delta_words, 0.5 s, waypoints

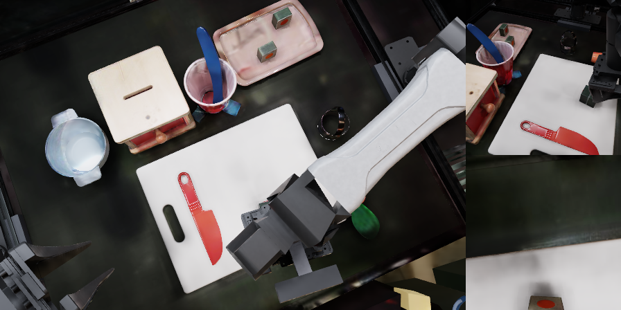R 78 661 7, 7 96 -26, -96 -1 -29, 71. L -184 489 -50, 63 49 60, 69 -1 -72, 45. Camera 735, 0 98 19, 100 0 0

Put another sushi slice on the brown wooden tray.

R down 43 near 6 cw 4 close 1 L left 1 tipaway 0 close 1
